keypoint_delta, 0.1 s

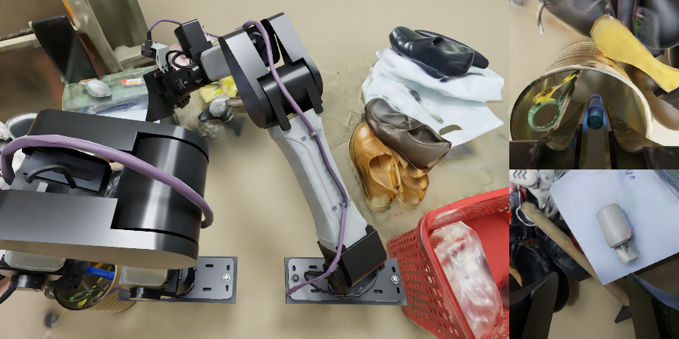R -254 547 475, -90 41 -11, 13 51 85, 62. L -353 582 110, -47 87 15, 22 -5 97, 13. Camera 743, -1 87 49, 100 1 0

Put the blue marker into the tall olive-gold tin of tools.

R480503517506502482482472507 L494511499487494490493493515
